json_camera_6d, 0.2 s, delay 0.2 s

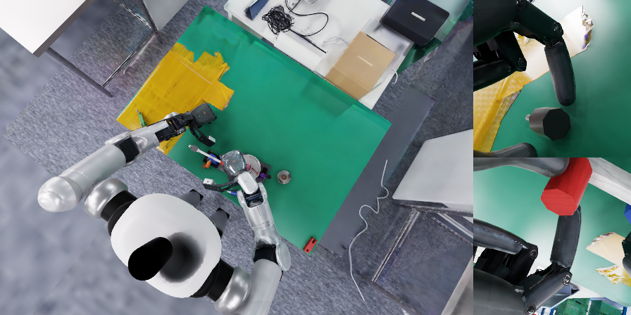R -58 24 969, -20 -13 97, -27 -95 -18, 18, tips 69 131 57, 54 126 141, 33 96 74, 11 104 76, -12 113 68. L -144 -184 1135, 4 -3 100, -96 28 4, 31, tips 48 -126 90, 4 -136 149, -10 -96 73, -31 -98 75, -50 -97 68. Camera 1117, 1 -13 -99
{"right": {"position": [-0.058, 0.024, 0.969], "rotation": [-0.942, 0.297, -0.158, -0.267, -0.946, -0.184], "gripper": 0.018, "thumb": [0.069, 0.131, 0.057], "index": [0.054, 0.126, 0.141], "middle": [0.033, 0.096, 0.074], "ring": [0.011, 0.104, 0.076], "little": [-0.012, 0.113, 0.068]}, "left": {"position": [-0.144, -0.184, 1.135], "rotation": [0.279, 0.960, 0.020, -0.960, 0.278, 0.043], "gripper": 0.031, "thumb": [0.048, -0.126, 0.090], "index": [0.004, -0.136, 0.149], "middle": [-0.010, -0.096, 0.073], "ring": [-0.031, -0.098, 0.075], "little": [-0.050, -0.097, 0.068]}}

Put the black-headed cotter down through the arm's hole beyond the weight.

{"right": {"position": [-0.057, 0.024, 0.969], "rotation": [-0.942, 0.297, -0.158, -0.267, -0.946, -0.184], "gripper": 0.009, "thumb": [0.070, 0.131, 0.058], "index": [0.054, 0.126, 0.141], "middle": [0.033, 0.096, 0.074], "ring": [0.011, 0.104, 0.076], "little": [-0.012, 0.113, 0.068]}, "left": {"position": [-0.144, -0.185, 1.138], "rotation": [0.279, 0.960, 0.025, -0.959, 0.278, 0.051], "gripper": 0.007, "thumb": [0.044, -0.128, 0.081], "index": [0.005, -0.127, 0.145], "middle": [-0.010, -0.096, 0.073], "ring": [-0.031, -0.098, 0.075], "little": [-0.050, -0.097, 0.068]}}
